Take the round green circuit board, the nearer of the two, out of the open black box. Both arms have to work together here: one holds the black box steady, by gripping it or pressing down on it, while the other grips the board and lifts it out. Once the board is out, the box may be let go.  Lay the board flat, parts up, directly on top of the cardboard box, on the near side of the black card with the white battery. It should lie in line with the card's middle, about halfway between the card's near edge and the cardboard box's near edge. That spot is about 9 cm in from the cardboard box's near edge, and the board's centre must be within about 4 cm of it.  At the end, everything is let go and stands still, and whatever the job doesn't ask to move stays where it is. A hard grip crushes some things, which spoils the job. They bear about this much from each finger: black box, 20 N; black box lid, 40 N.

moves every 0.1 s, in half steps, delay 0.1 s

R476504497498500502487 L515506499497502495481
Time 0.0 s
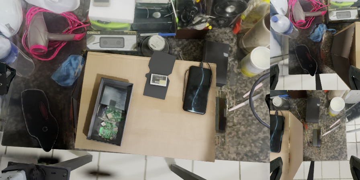C577 R592632276503589545600501492098 L417632293505589546599500489098

R455508492495502503487 L529510498491504492481
R416516484493504505480 L553520499485506484471
R393518475490508506485 L576524500480508477479
R376518467488512508480 L594526500478510469471
R374518469488518508486 L602524500477510464480
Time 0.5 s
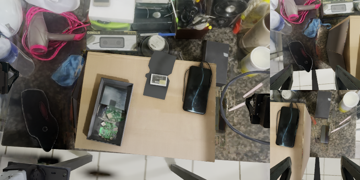C577 R575636275498592539600503498068 L424636293511592537599494485054

R371524470488522508494 L609524497476510462472
R371528472488526508500 L611524496472508461480
R370534476484526507500 L614526494472508461471
R370536478484526507500 L614526492470508461480
R367530479486526507500 L614526492470510461500
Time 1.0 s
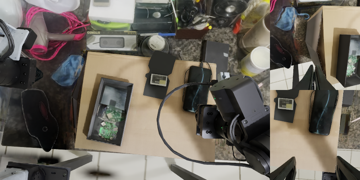C577 R544642268494596529600507497059 L443643293531593519594472481002

R365520483490526510500 L616526494470510459500
R360514486493524513500 L616526494470510459500
R358514486493522513500 L615524490468510458500
R352516484491520514500 L605520488469510463500
R348518483490518516500 L597516488471508465500
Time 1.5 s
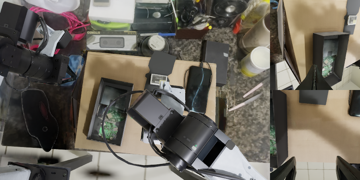C577 R515651262494598518599508489059 L463650293551586500585450482000

R360518484490514516500 L580510489478506471500
R375516483491512514500 L566504490481506475500
R400508489493510515500 L550500488484504480500
R419504488495510513500 L541498492487504483500
R442498492496508509500 L530496494492502488500
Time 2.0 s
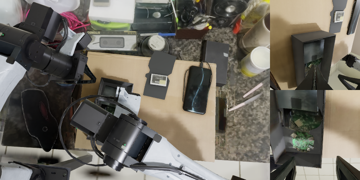C577 R489658259490599511598512482059 L474654293562578488577437486000

R454494494498504510500 L524496495494502490500
R472494496499502506500 L519496496495502493500
R484492497 L517496496495502493500
R486490497 L517496496495502493500
R486490497 L517496496495502493500
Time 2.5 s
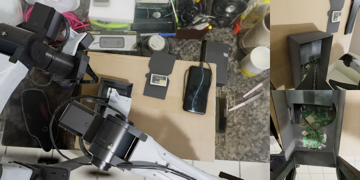C577 R485658259488599511597514479059 L475654292563577487576436487000

R488492497 L513496497497502493500
R493494496 L508496500
R496496499 L504496499
hold
hold
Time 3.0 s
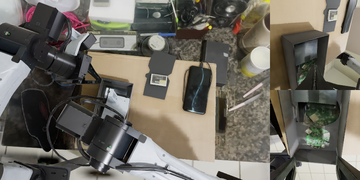C577 R483657258487599511597515480059 L477653292565575485574434487000

hold
hold
R498506502504502493500 L500506492499500494500
R497510503508502483500 L499512484497500487500
R496518509512504480500 L499520469493502476500
R498522518518506483500 L498514461495500466500
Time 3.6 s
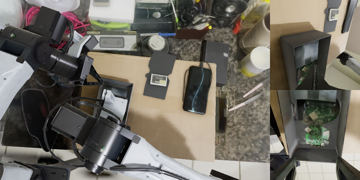C577 R482658257491599511597511480059 L478657291567572483571431489000

R504528519511506486500 L497508465498500461500
R508532518501504488500 L494506470499500459500
R509542516497504487500 L494504482500500469500
R507544514495502487500 L492500488502500480500
R508536510491502492500 L495502495506500489500
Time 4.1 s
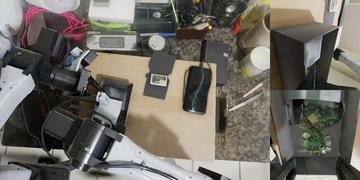C577 R481664258500599512598503479059 L479665285580557479557418493000

R508532510487502495500 L494510499506500493500
R510524510486502497500 L497520497505498497500
R510522510488502499500 L497532495
R508512510492500500500 L491532494501498506500
R509508508 L487528495500496510500
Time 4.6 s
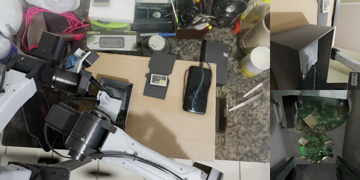C577 R481669258502600505597499478059 L481666285585548480547412490000

R509506508 L484528497499498514500
R510506510 L482530496501498515500
R510506512 L484528497501498515500
R510506512 L484530499501498515500
R508506510 L484528499501498515500
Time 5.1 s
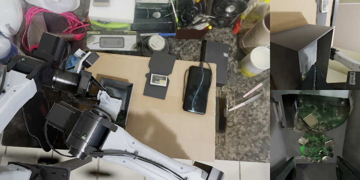C577 R481669258502600504598499478059 L481666285586548480547412490000

R507506504 L484528499501498515500
R504506499 L484528499501498515500
R504506499 L484528501503498515500
R502504498 L485528501503498515500
L486528499503498515500
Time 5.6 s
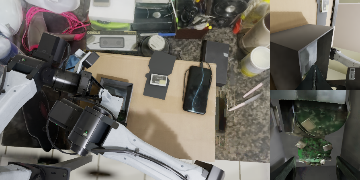C577 R482670259503600503598498478059 L481666285586548480547412490000

L484528499501498515500
L484528499501498515500
L485528501503498515500
R500506502 L485528501503498515500
R500514502 L484528501501498515500
R500518500 L484528501501498515500
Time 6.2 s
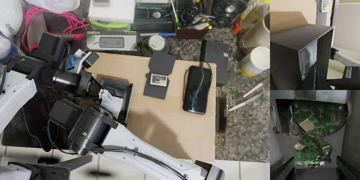C577 R482672259503600503598497478059 L481666285586548480547412490000

R502514500 L485528501503498515500
R502506500503500505500 L485528501501498515500
R500508500503500507500 L485526501501498515500
R502512498501500504488 L485526501501498515500
R504516499500500502488 L485526501501498515500
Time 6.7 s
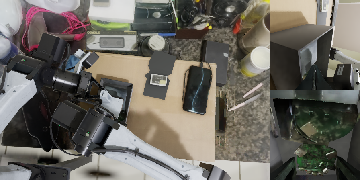C577 R482674259499600505598502478053 L481666285586548480547412490000

R505516497498500500493 L485526501501498515500
R505516497498500498494 L485526501501498515500
R504508499498500498494 L485526501501498515500
R504500499499500496495 L485526501501498515500
R502486500499500496504 L485526501501498515500
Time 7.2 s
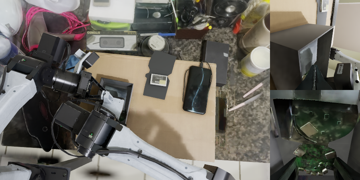C577 R482674259498600505598503478052 L481666285586548480547412490000

R497472503 L485526501501498515500
R492454507506500501500 L485528501501498515500
R488438510513500505500 L485526501501498515500
R490426510520500511500 L485526501501498515500
R492424510524502511500 L485526501501498515500
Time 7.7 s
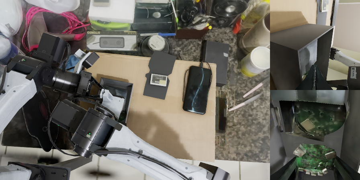C577 R482667260499600507598502478052 L481666285586548480547412490000

R497434505522502511500 L485526501501498515500
R496428499522502513500 L485528501501498515500
R497436497517500514500 L485526501501498515500
R497440497514500513500 L485526501501498515500
R498448498512500511500 L485528501501498515500
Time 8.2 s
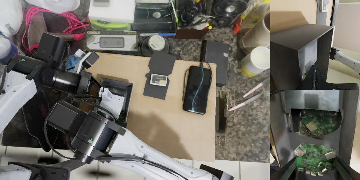C577 R482664261499599512597504478052 L481666285586548480547412490000

R497454497510500510500 L485528501501498515500
R497454497510500510500 L485526501501498515500
R497454497510500510500 L485526501501498515500
R497458497510500510500 L485526501501498515500
R498470498507502508500 L485526501501498515500
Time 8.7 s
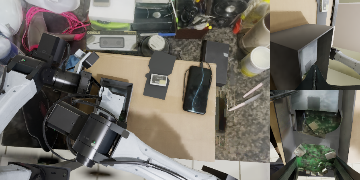C577 R482659261495599516597509479052 L481666285586548480547412490000

R500488498 L485528501501498515500
L485526501501498515500
R498508500 L485528501501498515500
R500508498 L485526501501498515500
R500508500 L485528501501498515500
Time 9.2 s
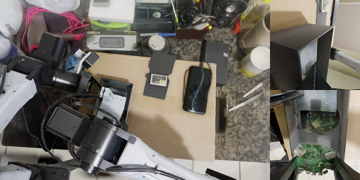C577 R482657260493598518597511478052 L481666285586548480547412490000

R500508500 L485526501501498515500
R500508498 L485526501501498515500
R500506498 L485526501501498515500
R500506498 L485526501501498515500
R500506500 L485526501501498515500
R500506500 L485526501501498515500
R516494501 L485528501501498515500
R534482503 L485528501501498515500
R572480507495498497500 L485526501501498515500
R604476512491498496500 L485526501501498515500
R627482519488498497500 L485526501501498515500
R631494518488496499500 L485526501501498515500
R613528508486494499500 L485528501501498515500
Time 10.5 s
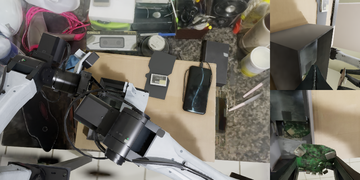C577 R499655262499599513597505475052 L481666285586548480547412490000

R590552507485492501500 L485526501501498515500
R557574502486490499500 L485526501501498515500
R531584499488492499500 L485528501501498515500
R511576494491492502500 L485526501501498515500
R510564494493496503500 L485526501501498515500
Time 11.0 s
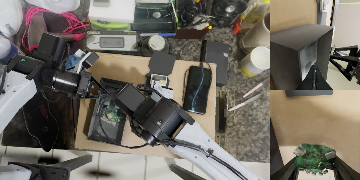C577 R514670264501600506597500477052 L481666285586548480547412490000

R507540495497498505500 L485528501501498515500
R507522497 L485526501501498515500
R506510499 L485526501501498515500
R506506501 L485526501501498515500
R504506501 L485528501501498515500
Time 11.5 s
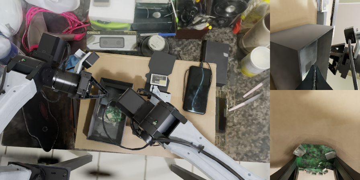C577 R514677263501600505598500478052 L481666285586548480547412490000

R506508501 L485526501501498515500
R506508501497500503514 L494514501500498510500
R506508501497500503512 L500502500501498506500
R506496499498500502506 L504488501500498502500
R506484499 L510474500498498500500
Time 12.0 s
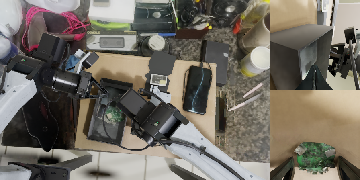C577 R514677263500600506598501478063 L481666285586548480547412491000

R505454495504500501500 L508452502
R499424496510500502500 L505428505
R491402502524500503500 L494406517507498497500
R488392499534500503500 L487390530512500492500
R491408502532502503500 L480398535516500491500
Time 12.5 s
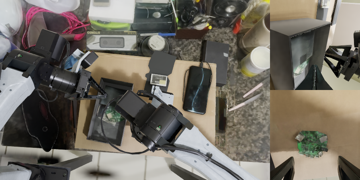C577 R514665261503599510598499480063 L480658283582552477553415497000

R496426507530504502500 L475418542518500492500
R502454511520506500500 L485446533516500491500
R502472509514504501500 L494464525514500491500
R502480509509504504500 L502468519510500490500
R501482506507502504500 L502468517508500490500
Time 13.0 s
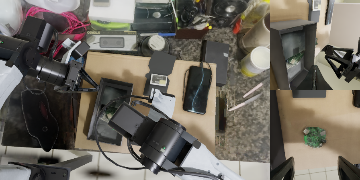C577 R514658261505598520598500479063 L476652286582554479554416493000

R501482504505502503500 L502466517508498490500
R499482504505502505500 L502466517506498489500
R497484503505500505500 L503470513506498491500
R500488502 L505478505502500490500
R500494500 L504488501499500494500
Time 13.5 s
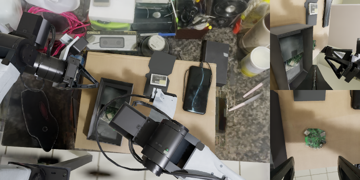C577 R514657261504597523597501478063 L476649288583553481552415490000

L504492501
L502496500
hold
hold
hold
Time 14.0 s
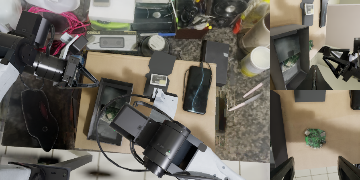C577 R514656261503597523597502478063 L477648288584551481550414490000

hold
hold
hold
hold
hold
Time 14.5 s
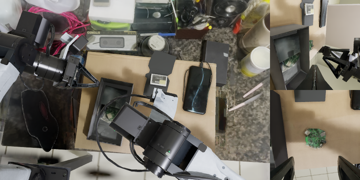C577 R514656261503597523598502478063 L477648288584551481550414490000

hold
hold
hold
hold
hold
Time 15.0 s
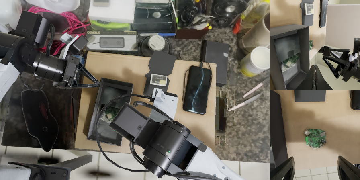C577 R514656261503597523598502478063 L477648288584551481550414490000

done
